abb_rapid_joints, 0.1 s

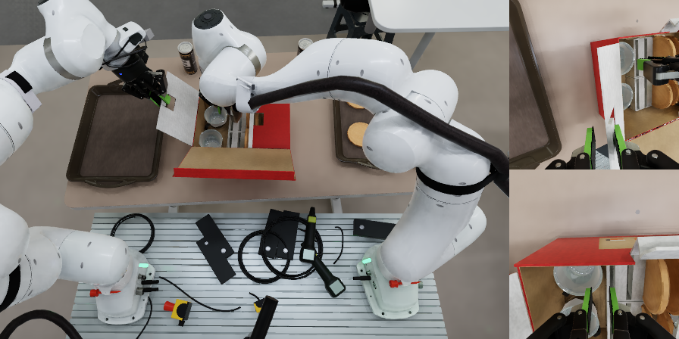R joints 29 21 22 -93 -11 115 60, 453 73 114, 0 0 -100, -9 -100 0, 25. L joints -11 -20 0 -132 -26 111 4, 418 238 220, -10 -39 -92, -7 -92 39, 25. Camera -151 -9 959, 42 0 -91, -4 -100 -1
T_ROB_R: MoveAbsJ [29.1,20.9,21.6,-93.3,-11.3,115.4,60.3], vmax, fine, tool0;
T_ROB_R: g_MoveTo 24.9;
T_ROB_L: MoveAbsJ [-10.8,-19.9,-0.4,-132.0,-25.6,110.5,4.1], vmax, fine, tool0;
T_ROB_L: g_MoveTo 25.3;

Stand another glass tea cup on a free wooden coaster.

T_ROB_R: MoveAbsJ [29.2,21.3,21.5,-94.0,-11.5,116.6,60.6], vmax, fine, tool0;
T_ROB_R: g_MoveTo 24.2;
